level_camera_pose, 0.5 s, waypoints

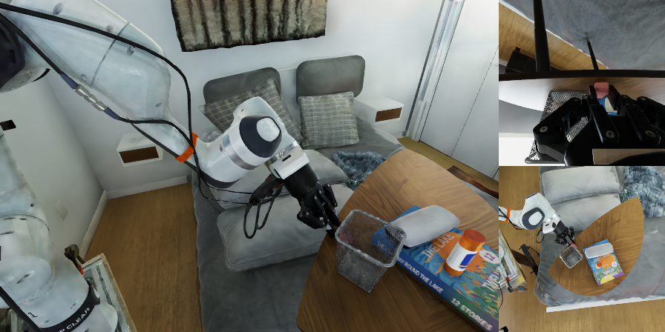R 186 429 387, 57 71 -42, 59 0 81, 20. Camera 451, -1 55 84, 100 2 0
R547607347557571458559500581020

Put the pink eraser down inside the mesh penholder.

R544574362525592468589492546000
